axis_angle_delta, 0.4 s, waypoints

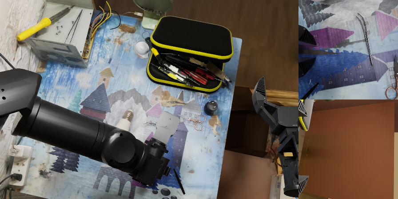R 482 -236 255, 97 12 -22, 13 -99 2, 94. L 258 38 17, 4 -2 -100, -33 -94 1, 23. Camera 190 35 1000, 25 3 -97, 12 -99 0

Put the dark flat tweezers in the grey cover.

left position: 0.0 0.0 -0.2; rotation: 0.90 0.14 -0.41 0.3; gripper: 0.0
